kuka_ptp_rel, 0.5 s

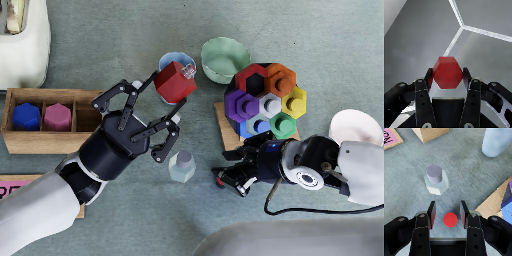R joints -38 -27 73 -95 44 9 39, 381 -28 74, 40 51 -76, 79 -61 1, 40. L joints -33 30 -72 -73 120 -20 -73, 396 95 290, 36 -64 68, 53 74 42, 53. Camera -24 178 845, 53 -17 -83, -11 -99 13

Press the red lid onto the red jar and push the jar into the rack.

R: PTP_REL {A1 3.08, A2 0.11, A3 -1.76, A4 0.85, A5 1.88, A6 0.65, A7 -0.69}
R: GRIP(40.5)
L: GRIP(12.3)
